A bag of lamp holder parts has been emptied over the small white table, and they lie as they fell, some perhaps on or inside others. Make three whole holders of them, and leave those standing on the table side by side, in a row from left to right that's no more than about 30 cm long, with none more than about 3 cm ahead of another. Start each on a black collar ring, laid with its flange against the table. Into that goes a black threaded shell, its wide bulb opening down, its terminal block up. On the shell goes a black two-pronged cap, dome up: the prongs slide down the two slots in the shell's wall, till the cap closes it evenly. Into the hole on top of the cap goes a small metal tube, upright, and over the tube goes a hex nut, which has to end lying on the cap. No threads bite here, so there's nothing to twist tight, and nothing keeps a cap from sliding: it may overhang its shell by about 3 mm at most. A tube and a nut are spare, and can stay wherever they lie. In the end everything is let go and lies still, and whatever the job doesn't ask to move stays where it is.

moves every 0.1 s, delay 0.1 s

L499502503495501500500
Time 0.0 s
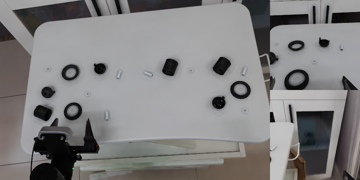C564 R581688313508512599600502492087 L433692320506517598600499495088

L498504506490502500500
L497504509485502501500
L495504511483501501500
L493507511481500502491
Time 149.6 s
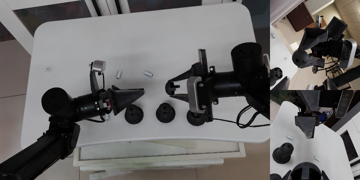C564 R498674331404526512495444583035 L482668327597497523509414450049

R487476496500501524490
R492484498500501516490
R494485498500501516490
R494487498499502517490
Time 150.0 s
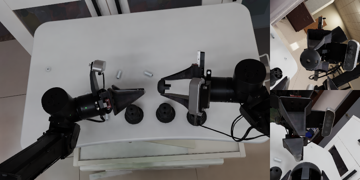C564 R494668330401503513510444582035 L483668327597497523509414450049

R496490498499502514490
R497492499499502510490
R497497499498502508490
R496503499497501507490
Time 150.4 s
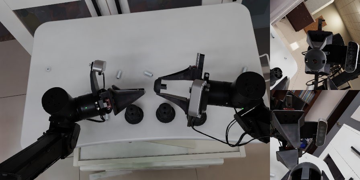C564 R492666329402489515518447583035 L483668327597497522509414451049

R497503499497501507490
R498501500497501507490
R499499500498501505490
R500497500500501503490
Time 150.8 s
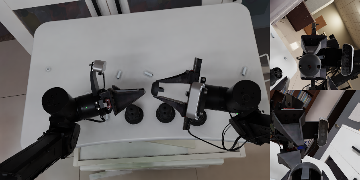C564 R490668329403484515522452585035 L483668327597497522509414451049

R501497500
R501498500
R501498500
R501498500
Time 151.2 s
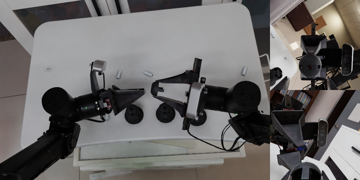C564 R490668329403483516522452585035 L483668327597497522509413451049

hold
hold
hold
hold
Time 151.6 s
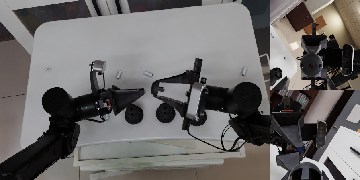C564 R490668329403482516523452584035 L483668327597497522509413451049

L503499501501500500505
L506498501502499499505
L507496502503499498500
L504496502502498499500
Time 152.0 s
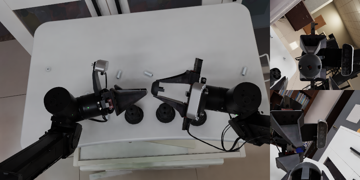C564 R490668329403482516523452584035 L484668327598496522508414450054

L504498502
L506499502501499499500
L507500503
L504499503
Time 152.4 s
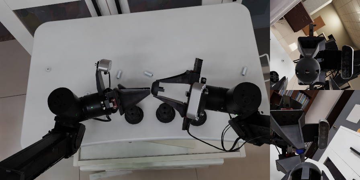C564 R490668329403482516523452584035 L487668327598495522507414449054

L504498503
L506498503
L507499503
L505500503
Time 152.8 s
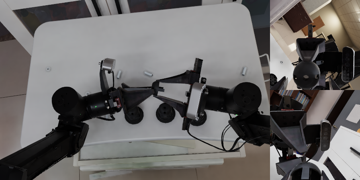C564 R490668329403482516523452584035 L489667328598494521506415448054

L503501502
L503500502
L502500502
hold
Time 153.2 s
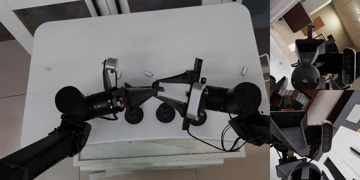C564 R490668329403482516523452584035 L491667328597494522507414449054

L500500501501500500494
L500500501501500500494
L500499500501500500489
L499499500501500500492
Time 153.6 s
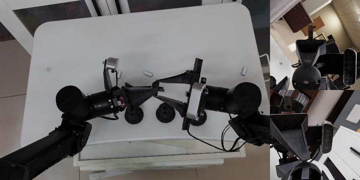C564 R490668329403482516523452584035 L491667328597495522507414449046

L499499500501500500460
L500499500501500500460
L500499500501500500466
L500499500501500500466
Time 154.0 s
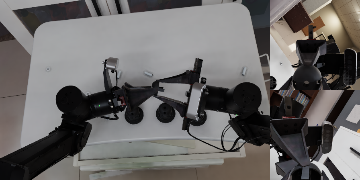C564 R490668329403481516523452584035 L491667328597495522507415449035

L500499500501500500466
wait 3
R499503500499500499515
R499505500499499498515
R504511500499497491513 L503507500498500505490
R509515499500495485500 L506516499494500511490
R522514500502495482500 L508518498494500515490
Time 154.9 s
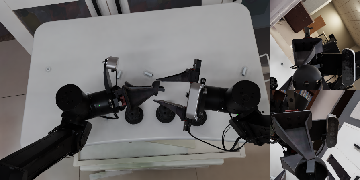C564 R491671329402488515519453586048 L491668328598497521509416447035

R531514501503494481500 L508517497496500516490
R524510501502495486500 L505513498498500512490
R525510500502495487500 L505510498499500511490
R530508500503495486500 L506508498499500511490
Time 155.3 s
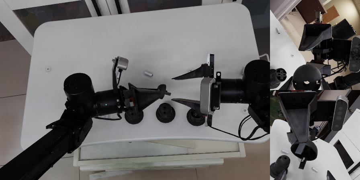C564 R501675330401508511505450586048 L494671327597514521523418448035

R530505501503495488500 L505506497499500510490
R531506500504495487500 L505508497499500511490
R534506499504494485500 L506508497500500513490
R530502498504495488500 L505507497500500511490
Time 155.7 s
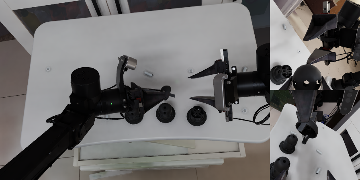C564 R512677332404526509494448585048 L496672327594525521533423446035

R529502498504494488500 L505508497499500511490
R532502502506494487500 L506509497499500512490
R529502503505495489500 L505508497499500510490
R529506503504495488493 L504510498498500511490
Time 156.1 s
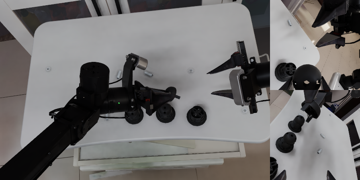C564 R525677335409541507481445581048 L499673326591537521542430443035

R531505505505495486493 L505510498498500513490
R529503505504496488500 L505508497499500511490
R529504505504496488495 L504510497499500511490
R532504506504496487500 L504511497499500512490
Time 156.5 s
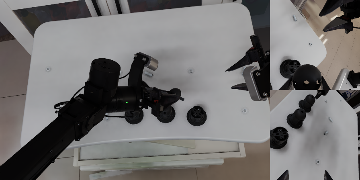C564 R536679338418556507469445578041 L501674326585548522550437441035

R528503505503496488500 L504509497498500511490
R529504506503497488495 L504509497498500512490
R532505507503496486500 L504510497499500513490
R527503505503497488500 L503510497499500511490
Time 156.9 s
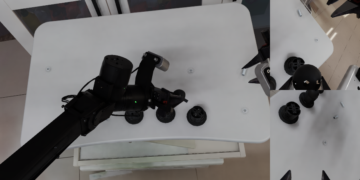C564 R548681341429570507457448574036 L504675325578558522558445439035

R528504505503497487500 L503511496499500513490
R530504507504497485500 L505511497499500515490
R533504508504497482492 L506512496499500516490
R532504507504496481492 L505513496499499517490
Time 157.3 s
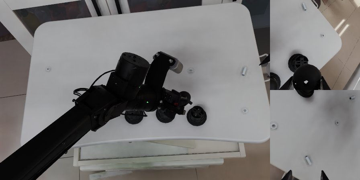C564 R559683345444582509445455570033 L507677325569569522564456437035

R528503506504496480492 L504513496499499517490
R526503505504496480495 L503513496499500517490
R524502505504497481500 L502514496499500518490
R522502505504497481500 L502514495500500518490
